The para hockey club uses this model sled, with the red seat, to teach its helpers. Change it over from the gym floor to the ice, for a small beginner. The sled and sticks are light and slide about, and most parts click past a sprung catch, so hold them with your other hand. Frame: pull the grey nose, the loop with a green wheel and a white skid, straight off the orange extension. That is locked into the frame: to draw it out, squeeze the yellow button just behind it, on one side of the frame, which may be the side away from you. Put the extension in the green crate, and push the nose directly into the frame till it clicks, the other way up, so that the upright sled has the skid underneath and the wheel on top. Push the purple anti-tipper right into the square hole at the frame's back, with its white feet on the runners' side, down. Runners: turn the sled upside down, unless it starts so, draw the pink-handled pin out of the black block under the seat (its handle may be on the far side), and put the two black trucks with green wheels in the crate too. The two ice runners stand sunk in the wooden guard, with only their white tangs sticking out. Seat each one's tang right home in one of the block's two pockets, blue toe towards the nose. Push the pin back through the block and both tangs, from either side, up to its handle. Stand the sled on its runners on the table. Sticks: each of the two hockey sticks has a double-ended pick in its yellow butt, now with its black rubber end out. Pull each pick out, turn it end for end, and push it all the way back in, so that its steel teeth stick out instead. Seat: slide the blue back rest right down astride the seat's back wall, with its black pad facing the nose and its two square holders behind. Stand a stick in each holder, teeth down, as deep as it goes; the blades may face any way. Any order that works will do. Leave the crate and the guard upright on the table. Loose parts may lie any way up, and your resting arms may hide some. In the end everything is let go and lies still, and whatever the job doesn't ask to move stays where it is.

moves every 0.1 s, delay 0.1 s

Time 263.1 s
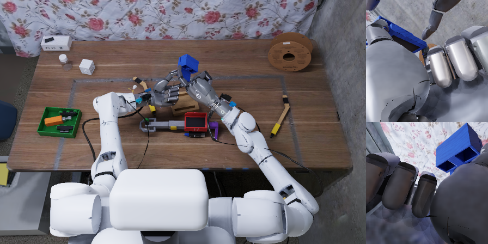C560 R507744447493501600570571504091e586748315 L497751443570429505571570502063e437747344

R499502508
R498502508
R498502508
R499501508499501501500
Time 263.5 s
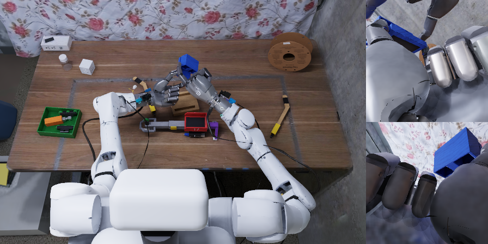C560 R506744450493501600570571504091e584748318 L497751443570429505571570502063e437747343

R499502508
R499502508
R499502505
R499501502500500500460
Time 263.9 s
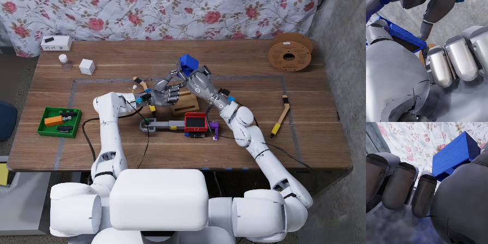C560 R506744453495501600570572503091e583749319 L497751443570429505571570502063e437747343

R499501501500500500460
R499501500500500500460
R499501500500499500460
R499501500500499500460
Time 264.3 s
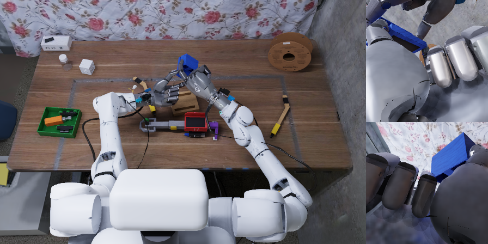C560 R506744453494501600570572503067e583749320 L497751443570429505571570502063e437747343

R499500500500500500460
hold
hold
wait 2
L501500500500500500527
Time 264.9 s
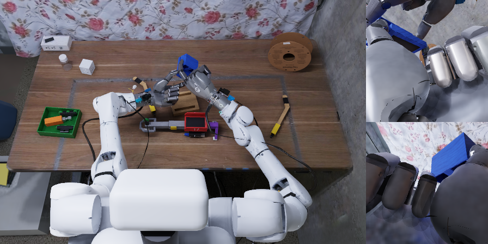C560 R506744453494501600570572503067e583749320 L497751443570429505571570502063e437747343

L501500500500500500527
L500500500500500500521
hold
hold
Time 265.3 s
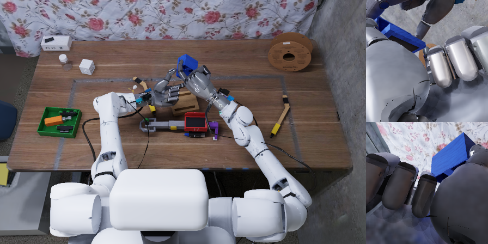C560 R506744453494501600570572503067e583749320 L497751443570429505571571501085e436747343

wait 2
L489509499
L478520499
L479524499
L479517496505502506500
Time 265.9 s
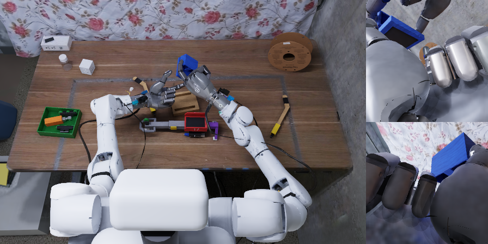C560 R506744453494501600570572503067e583749319 L491757443570429505571570502085e431747343

L476510494510505511500
R504504496495501503490 L474507494512505514500
R506507492490503505490 L478502494513506514500
R508511487486504506490 L480499494514506514500e468493502
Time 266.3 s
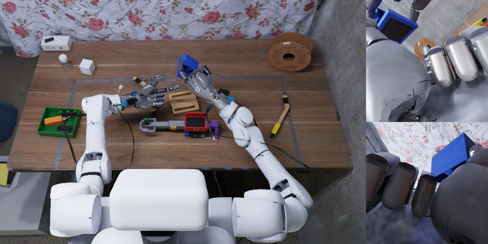C560 R507746452497508600567575496067e584749317 L481759440580441489560580509085e420747344

R508511485484504507490 L479500494513506515500e467492501
R509511485484505507490 L478503493513506516495
R508510485484505507490 L479501493513506515495
R508510484484504508490 L479500494514506515500
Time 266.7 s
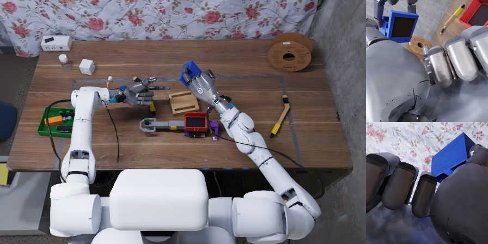C560 R511750446502532595557578473067e588748310 L473759438588462473544587520082e409744343

R508510485484504508490 L479499494514506514500
R509511486484505507490 L479498494513506514500
R509510485484504507490 L479499494513506514500e470487497
R509509485485504508490 L479498494513506514500e469485495
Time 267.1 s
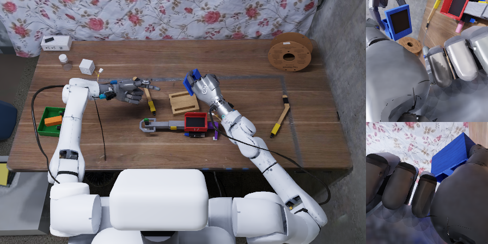C560 R515755440503554584545574451067e591747304 L464758435591485461530589534082e400741342

R509509486485505508490 L477503494513506516500
R508510486484505508490 L479501493513506515494
R508510486484504507490 L480499493513506514494
R509509487485504507490 L479500493513506513500
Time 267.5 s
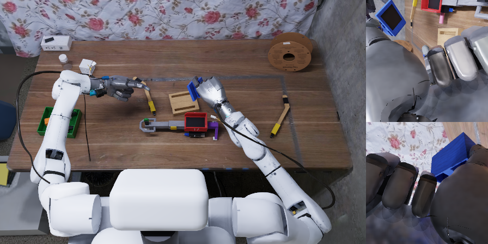C560 R518760435501573569533565431067e592746301 L455759433588512453514586549076e390736339

R509509487485505508490 L479501492513506513500e475485489
R509509486484505508490 L479501492513506514500e474483488
R509508487484505508490 L477503492513506515500
R510507488485505508490 L478502492512506514500
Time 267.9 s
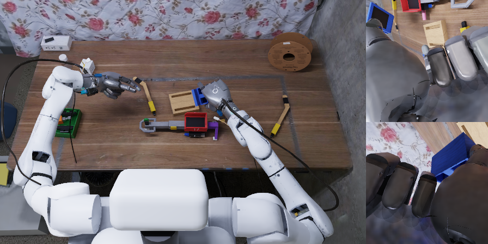C560 R522765429497587549521549415067e593746299 L447759430579537451504577564076e381731335

R509508488485505508490 L478501492512506514500
R509509488485505508490 L478500493513505514494
R509509488485505508490 L479500493513505514494
R510509488484505508490 L479500492513506514500e481485483
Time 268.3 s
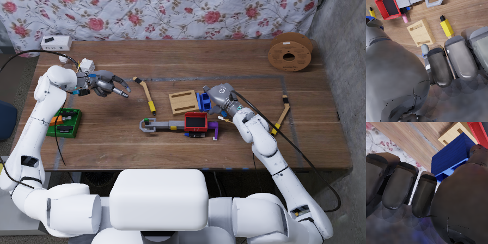C560 R526769423489595529509530405067e593746298 L438759427565560454495564577070e375726329

R510509488484505508490 L479500492513506513500e481484482
R510508490485506508490 L478501492512506514500
R510508490485506508490 L478502492512506514500
R508516492488504506490 L478500492513506513500
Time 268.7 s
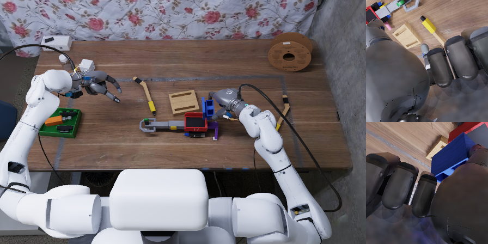C560 R529773417479598506500506400067e592747299 L429759425548579462491547588070e368721322

R507524495492503505490 L478501492513505514500
R504518497495502503490 L478502491512505514494
R501507498 L479501490512506513494
L478501491512506514500
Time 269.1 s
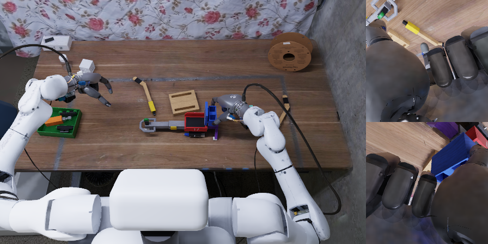C560 R531780416475597500497499400067e591747298 L420759423529593476491528596064e364716313

L480502491511506513500e498505476
L489502493507504508500e503515485
L493501494505502504500
L490500495507503506500
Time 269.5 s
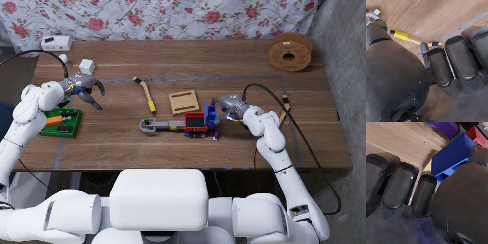C560 R531779416475597500497499400067e591748298 L414759420514598486494515599064e363717306

L490500495507503507500
L492501495505502506500e503510489
L497500497502501502500e504512495
L499499498502502501500
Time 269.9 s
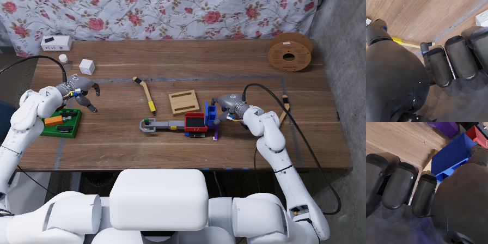C560 R531779416475597500497499400067e591748298 L410760419506600493496507600064e363718301

L495499499504502504500
L493500498505502504500
L494500497504502504500
L496500498502501503500
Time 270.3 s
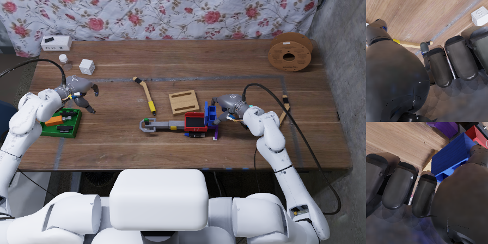C560 R531779416475597500497499400067e591748298 L407759418500600499498501600064e363720299

hold
hold
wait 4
R500503501
R499506502501500499490
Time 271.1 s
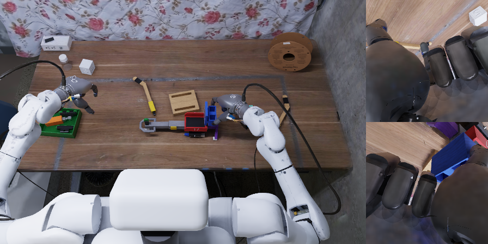C560 R531780416475597500497499400067e591748298 L407759418499600499499501600064e363720298

R499508502
R499507501
R500507500
R501507500
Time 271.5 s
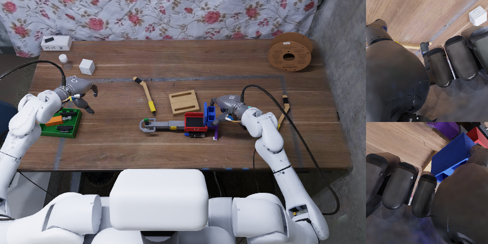C560 R530782417476597501497500400067e591748298 L407759418499600499499501600064e363720298

R501508500
R501509499
R501508499
R501507499
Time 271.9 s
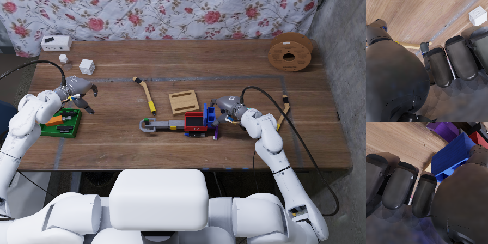C560 R530785417476597501497500400067e591748298 L407759418499600499499501600064e363720298

R501507500
R501507500
R501508499
R500508499
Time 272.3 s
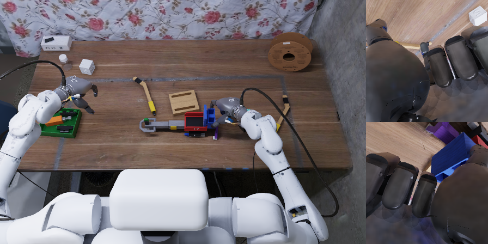C560 R530787417476597501497500400067e590748298 L407759418499600499499501600064e363720298

R500507499
R501507500
R501508500
R501506499
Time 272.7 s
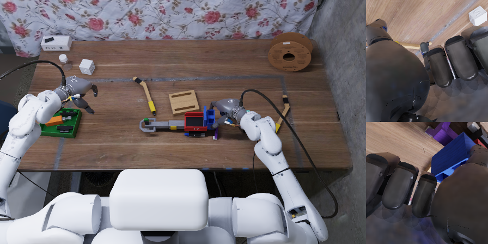C560 R530789417475597501497500400067e590749297 L407759418499600499499501600064e363720298

R500500500
R500500500500500500490
hold
hold
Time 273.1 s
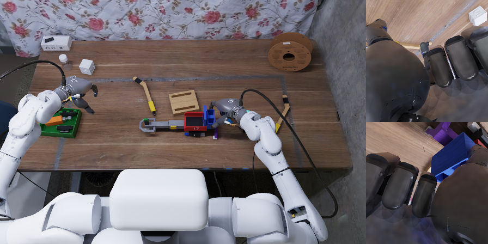C560 R530788417475597501497500400067e590749297 L407759418499600499499501600064e363720298

hold
hold
R501501500500500500525
R501501500500500500525
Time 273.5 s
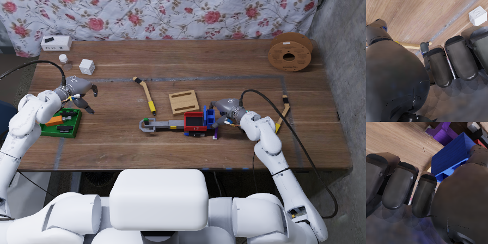C560 R530788417475597501497501400067e590748297 L407759418499600499499501600064e363720298

R507484500500499499520
R514467499501498498500
R527471503505494493500
R535486503507490489500
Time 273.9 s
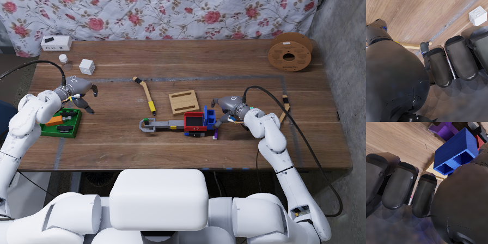C560 R535780417479598503502503400086e594745298 L407759418499600499499501600064e363720298

R525498502504494492500
R525503501504493492500
R529507500506489488500
R540509502507488486500
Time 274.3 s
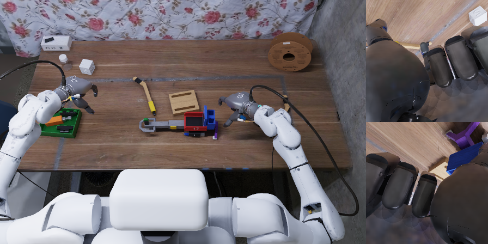C560 R546781417492599509516510402086e600738298 L407759418499600499499501600064e363720298

R539510502507487486500
R539511502506488486500
R538511501506488486500
R538512501507488486500
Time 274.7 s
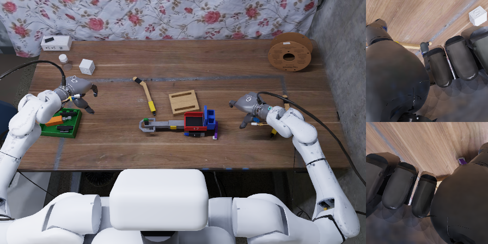C560 R560785418508598520537515408086e606730298 L407759418499600499499501600064e363720298

R539514501507488486500
R524510500503493491500
R524510500503494491492
R528512501506490489492
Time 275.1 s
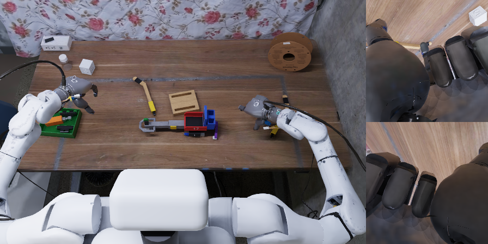C560 R571789419519594530551516416084e609725299 L407759418499600499499501600064e363720298

R524511500503493492500
R523513499503493492493
R528515501506489489493
R524513499503493491500
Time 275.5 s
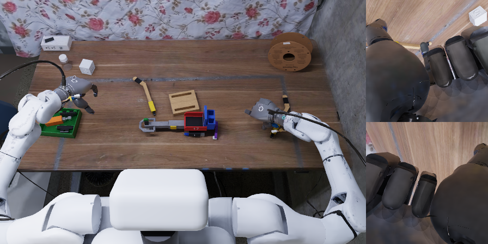C560 R581794420526588540564515425074e610722299 L407759418499600499499501600064e363720298

R523514499503493491493
R527516501505490489492
R525514500503493491500e499503501
R521512500503494493493e498505500
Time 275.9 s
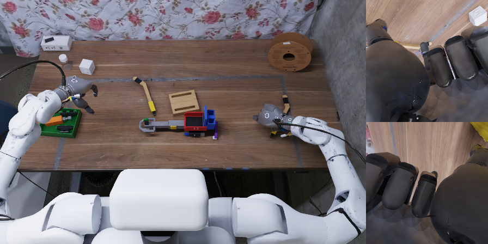C560 R591800419533582547574509433066e611720300 L407759418499600499499501600064e363720298

R519510502505493493493
R520510502504494492500
R515510500502495494500
R513507500502496495495
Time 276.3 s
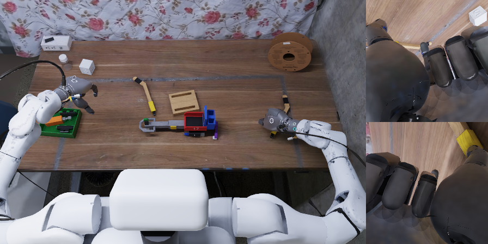C560 R597804420535576555580506441058e610721300 L407759418499600499499501600064e363720298

R512505501502497496494
R510504501502497497500e497507499
R508504500501498497500e497508499
R507503501501498498500
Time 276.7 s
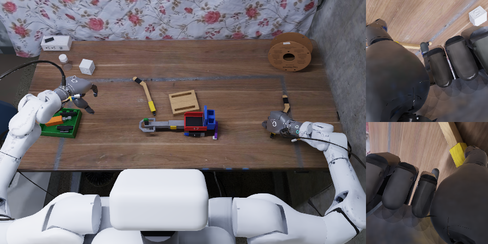C560 R601806420536573558583503444053e610721300 L407759418499600499499501600064e363720298

R507502501502498498500
R508503501502498497500
R505503500
R503502500
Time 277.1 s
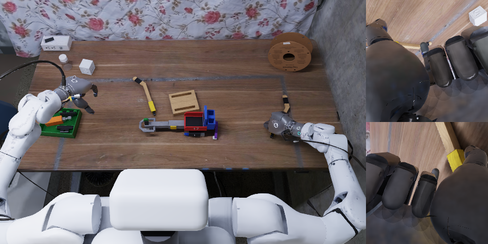C560 R603807420536571560585502447053e610722300 L407759418499600499499501600064e363720298

R501499501
R501499501
R501499501
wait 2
R504505506500500500487
R506509510500500500487
R505510510
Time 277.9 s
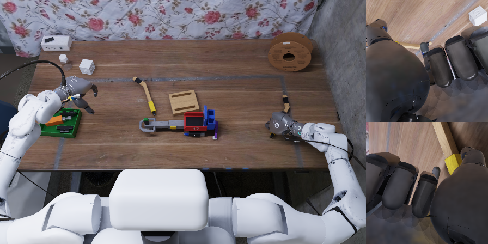C560 R605808422537571561585502447039e609723302 L407759418499600499499501600064e363720298

R501506506
R501504505500500500489
R502505506500500500489
R502506506
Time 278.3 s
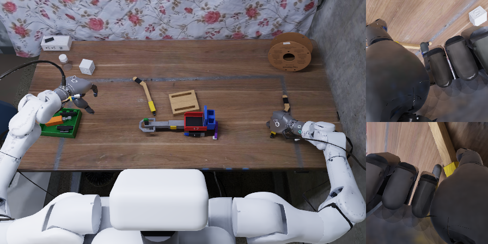C560 R606811425537570561585501447028e608725306 L407759418499600499499501600064e363720298

R501506505
R501505505
R501504504
R500503502500500500473
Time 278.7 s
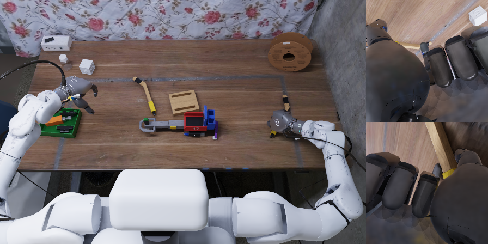C560 R607812426537570561585501447028e607726308 L407759418499600499499501600064e363720298

R499504501500500500473
R498503500500500501490
R498502500500500501490
R499502499500500500490
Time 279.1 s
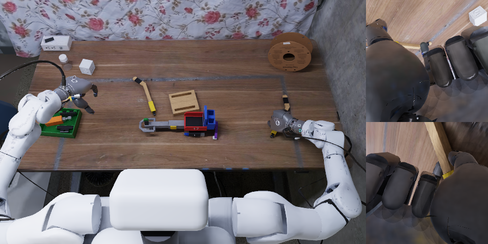C560 R607813427537570561585502447012e606727309 L407759418499600499499501600064e363720298

R499502499
R499502499
R499502499
R499502499
R499502499
R499502499
R499502499
R497487499499500501490 L510497496503502496495
R496472498499500502490 L520493492505504492495
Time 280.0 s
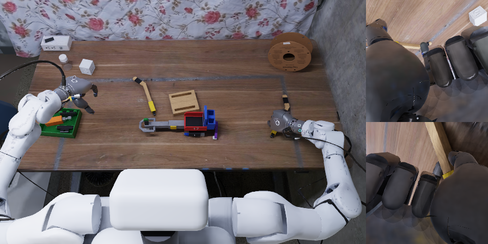C560 R606812426536571560585502447012e607726308 L409758418501600501500499600061e364721297

R498469501 L517495492503503492500
R493469502501500504490 L518494492504503492500
R484470498500500509490 L523491491505504490500
R483469499500500509490 L525492489505505489500
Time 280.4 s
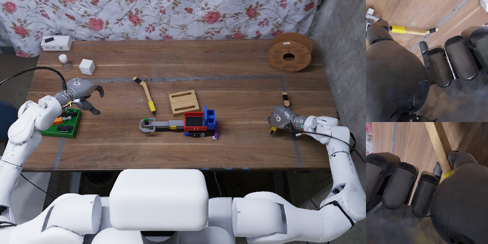C560 R602801425531574560584508447012e609722306 L418755414514599507505492600060e366726292

R481470499499500510490 L523493491505504490500
R476471498499500512490 L523493490505504490500
R475471498500500513490 L525492489505505490500
R486481500500500507490 L515496493502503494500
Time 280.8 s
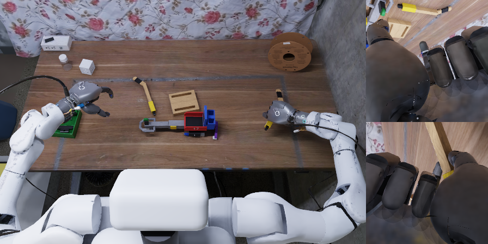C560 R593791424518579558582520446012e610720305 L428752411529595514510483598060e369731288

R485481499500500507490 L515496494503502494500
R478476498499500511490 L521493492505504491500
R473471498499500514490e497506499 L526493489504505490500
R484481500500500508490e497507500 L515497494502503494500
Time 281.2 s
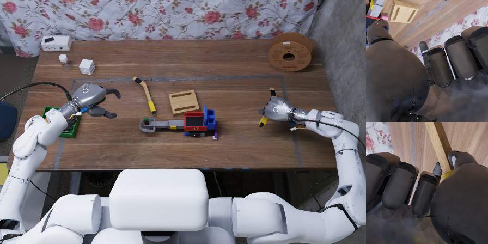C560 R585783422507583556578530446012e610720304 L435749408539590517513476596060e372735285

R484480501501500508490 L515496494503503493500
R478475499500500511490 L521493492504504491500
R473472497499500514490 L525494490504504490500
R484482499500500508490 L515497493502503493500
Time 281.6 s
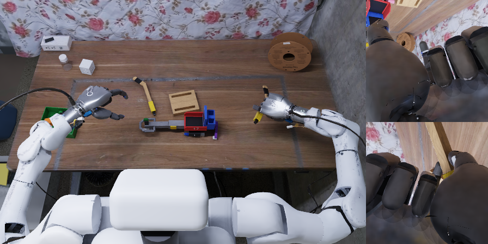C560 R576775421495583555573540445012e609723304 L443746405550584520515469594060e374738283

R484483499500500508490 L516497493503503493500
R476478497499500512490 L521493492505504491500
R473474497499500514490 L525494490504505490500
R473476497499500514490 L526494491504505490500
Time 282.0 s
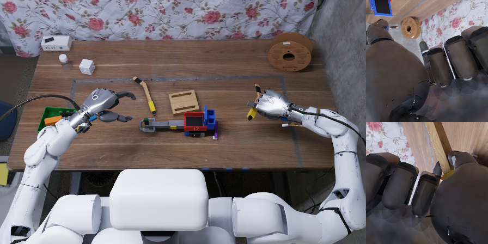C560 R568769420483583553566549444012e608725303 L451743402560577522516462591059e378742282

R471477496499500514490 L527492491506505489500
R473480496499500513490e500502495 L525492491505504489500
R473480496499500514490e499502494 L526493491504504489495
R471483495499500514490 L529491490506505489495
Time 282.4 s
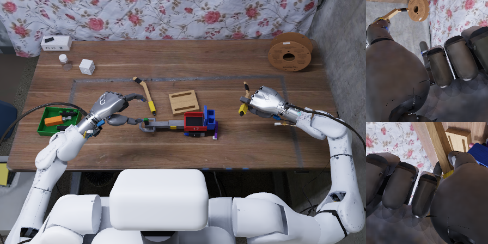C560 R557760418467579552555560443012e607728301 L461740398572565523515452586057e383747282

R474486496499500513490 L525492491505505490500
R473487496499500513490 L525492492505505489500
R469485496499500515490 L529491491506506488500
R473488495499500513490 L525492492504505490500
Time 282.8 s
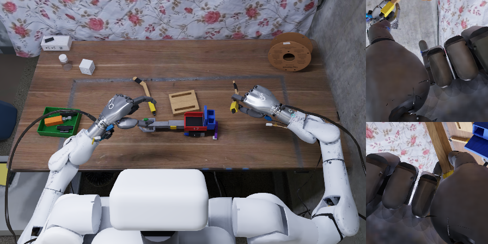C560 R545755416452572550543569441012e604733299 L472736394583551523513442581055e389752284

R473490495498500513490 L526491492504505490500
R469489495498500516490 L530489490506506488500
R473492495499500513490 L525492492505505490500
R473494496499500513490 L527498498503503493500
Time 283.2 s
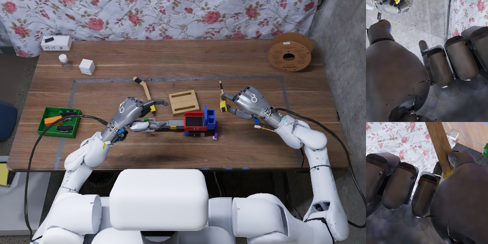C560 R534753414440564548530574439012e599740297 L483733390591537519510435575055e397756287

R469492496499500516490 L532502502502502495500
R474495495499500513490 L527501500501502496500
R473496495498500513490 L512499500
R469495496498500516490 L502499501
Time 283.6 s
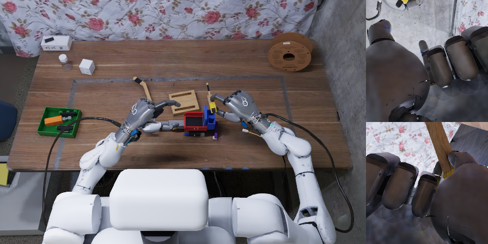C560 R523751412429553547515577437012e592747295 L492734390593532518509433574055e403759290

R473497495499500513490
R474498495499500513490
R470497496498500516490
R474500496498500513490
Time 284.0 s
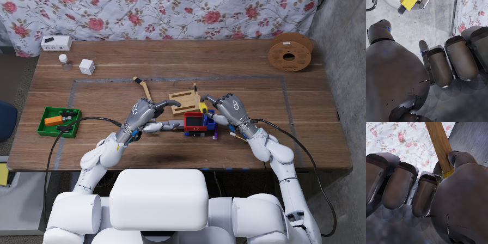C560 R511750410420538546499576435012e584753294 L491734390593532518509433574055e403760290

R477499497499500511490
R479497498499501511490
R478499497499500511490
R483498497499500509490
